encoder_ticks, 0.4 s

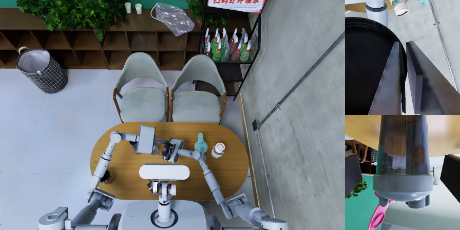R joints -34 92 69 -68 61 47 102, 520 75 150, 32 81 -50, -93 37 -1, 88. L joints 12 92 -67 -83 -70 77 -105, 483 13 357, 1 -93 -36, 96 -9 27, 4. Camera 65 -22 1526, 46 0 -89, 1 -100 0
1664,3100,2830,1273,2744,2586,3211,88,2186,3098,1283,1101,1247,2926,850,4

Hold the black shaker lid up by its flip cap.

1664,3100,2830,1273,2744,2586,3211,88,2248,3223,1146,1144,1274,2886,715,0
